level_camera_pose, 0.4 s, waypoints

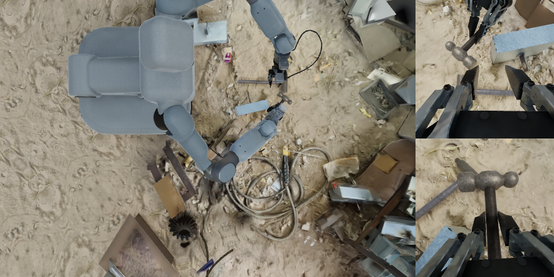R 372 1904 107, 36 83 43, 77 1 -64, 20. L 331 1813 210, 0 82 -58, -100 -2 -2, 41. Camera 2022, -2 100 -4, 100 2 0
R593976277536583543577501436020 L583953303500582442400498498041

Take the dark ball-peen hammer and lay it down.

R583966284515582555597500474004 L579950294496581442400499506042
